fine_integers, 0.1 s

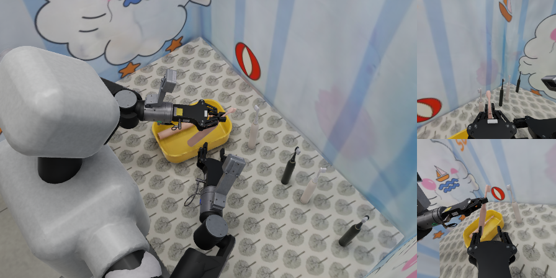R 358 31 153, 61 77 -20, 64 -62 -45, 45. L 419 75 217, 79 -59 -16, -59 -80 2, 10. Camera 12 -403 1118, 32 42 -85, 80 -60 0
35821,3076,15346,-19135,-4038,-12341,4539,41918,7451,21674,20191,-6459,17054,1015

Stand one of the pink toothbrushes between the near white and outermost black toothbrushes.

35525,4059,16405,-18697,-4130,-11742,4622,41464,6018,22445,19011,-6647,17622,0
